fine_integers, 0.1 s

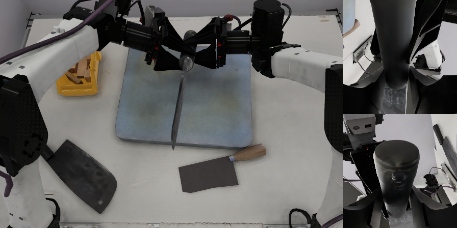R 419 -17 221, 8 99 -10, -40 -6 -91, 40. L 381 -8 240, -5 -94 -35, 33 -35 88, 38. Camera 1 8 736, 43 3 -90, 1 -100 -3
41869,-1671,22150,-16317,4041,2489,4037,38072,-823,23956,19166,2972,-2695,3802

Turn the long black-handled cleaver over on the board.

41724,-1738,22395,-16291,3948,2444,0,38064,-812,23946,19170,2983,-2706,7720
